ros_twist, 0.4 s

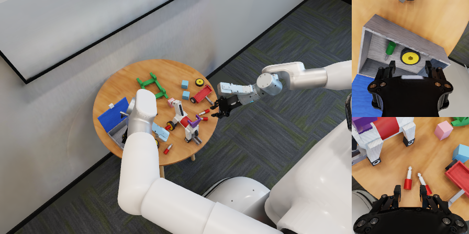R 431 -113 74, 45 51 -73, 80 -59 9, 28. L 591 234 51, 29 19 -94, -56 83 -1, 56. Camera 134 358 932, 38 -33 -86, -64 -77 0

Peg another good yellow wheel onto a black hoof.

right_twist: {linear: {x: 0.021, y: 0.017, z: -0.073}, angular: {x: 0.05, y: 0.16, z: -0.23}}
right_gripper: {position: 0.028}
left_twist: {linear: {x: 0.001, y: 0.001, z: 0.000}, angular: {x: 0.00, y: 0.00, z: 0.00}}
left_gripper: {position: 0.057}
